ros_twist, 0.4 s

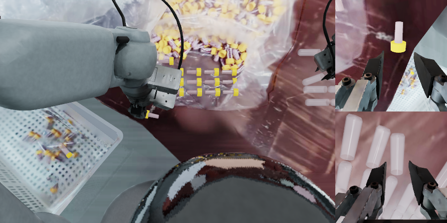R 443 -392 498, -1 0 -100, 94 35 0, 28. L 339 100 500, 0 -1 -100, -97 22 0, 36. Camera 109 39 1233, 29 0 -96, 0 -100 0

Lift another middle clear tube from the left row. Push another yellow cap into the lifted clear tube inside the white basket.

right_twist: {linear: {x: 0.000, y: -0.002, z: -0.015}, angular: {x: 0.00, y: 0.00, z: 0.00}}
right_gripper: {position: 0.027}
left_twist: {linear: {x: -0.002, y: 0.001, z: -0.017}, angular: {x: 0.00, y: 0.00, z: 0.00}}
left_gripper: {position: 0.037}
